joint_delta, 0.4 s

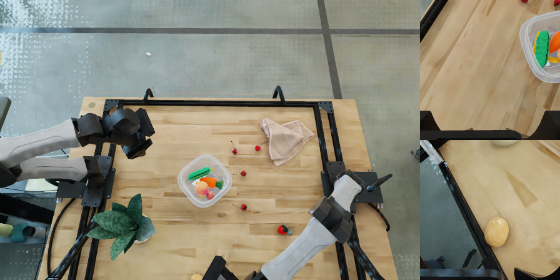R joints 40 142 124 -45 30 71, -361 -2 73, 9 64 -76, 83 -48 -30, 64. L joints 30 53 43 -50 0 0, 90 280 140, 23 -45 -86, -89 -45 0, 45. Camera -279 6 1035, 42 2 -91, 3 -100 -1

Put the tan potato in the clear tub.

R494500518524534524501 L500500500500500500499
